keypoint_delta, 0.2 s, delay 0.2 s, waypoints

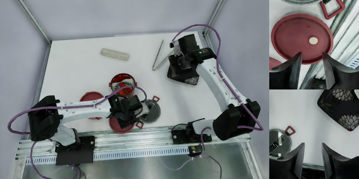R 201 686 451, -14 87 46, 95 0 30, 37. L -66 826 239, 22 97 9, 39 0 -92, 43. Camera 888, -2 89 46, 100 2 0

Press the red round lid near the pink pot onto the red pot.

R500499501504500502496500499 L502504501502500494498500502
